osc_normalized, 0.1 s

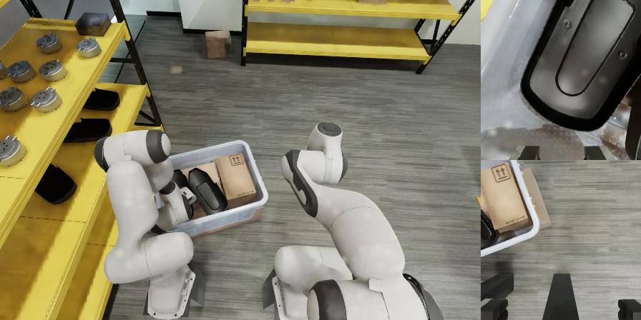R 324 -258 713, -1 -1 -100, 0 -100 1, 78. L 302 288 333, 2 -1 -100, 71 -70 2, 30. Camera -164 -13 1559, 55 1 -84, 5 -100 2

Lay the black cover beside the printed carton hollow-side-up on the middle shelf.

[0.000, 0.000, 0.000, 0.000, 0.000, 0.000, -1.00, 0.093, -0.108, -0.051, 0.006, -0.029, -0.034, 0.24]
